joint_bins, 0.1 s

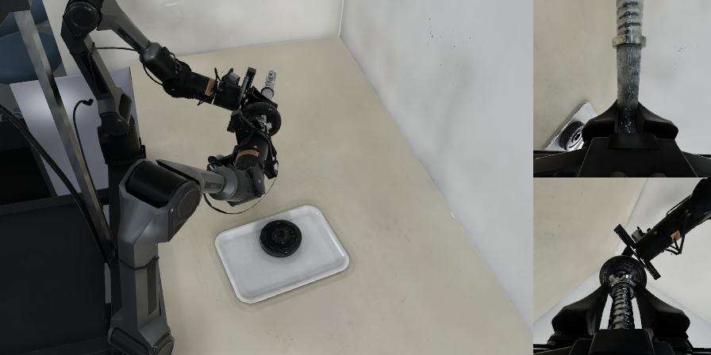R joints 44 104 -54 -41 -41 -91, 301 105 221, 36 91 -22, -39 36 85, 46. L joints -11 81 -20 16 -40 -112, 348 193 195, 88 -36 -31, 36 9 93, 22. Camera 98 -745 994, 17 66 -73, 97 -25 0

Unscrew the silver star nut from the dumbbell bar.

127 128 127 123 128 149 215 128 128 128 128 128 128 0
